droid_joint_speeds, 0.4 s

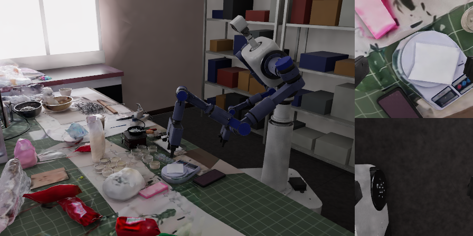R joints -96 78 100 -103 20 46 -8, 269 -432 -268, 24 -2 -97, -2 -100 2, 82. L joints -6 76 -79 -67 -18 109 -11, 724 561 155, 20 2 -98, 11 -99 0, 82. Base. Head 0 41. Camera 762 1967 839, -5 -94 -34, -100 5 0

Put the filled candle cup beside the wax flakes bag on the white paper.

[0.00, 0.00, 0.00, 0.00, 0.00, 0.00, 0.00, 0.01, 0.00, 0.00, 0.00, 0.00, 0.00, 0.00, 0.00, 0.01, 0.047, 0.015, -0.072, 0.00, 0.00]
